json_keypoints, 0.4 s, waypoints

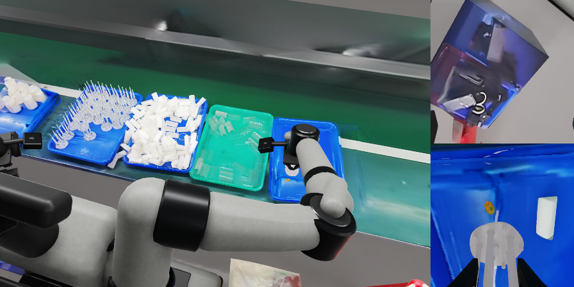R 448 -382 106, 2 -8 -100, 100 9 1, 26. L 176 371 187, 0 -1 -100, -82 -57 0, 89. Camera -69 -275 932, 53 15 -83, 27 -96 0
{"right": {"points": [446.0, -372.1, 225.3, 425.6, -383.6, 105.4, 470.9, -379.6, 106.0]}, "left": {"points": [175.5, 371.6, 307.4, 130.9, 339.7, 187.5, 220.5, 401.8, 187.2]}}

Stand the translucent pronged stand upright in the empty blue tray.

{"right": {"points": [451.2, -414.5, 210.7, 436.9, -424.2, 90.7, 471.6, -423.0, 91.5]}, "left": {"points": [175.4, 371.5, 307.5, 130.8, 339.6, 187.7, 220.3, 401.8, 187.3]}}
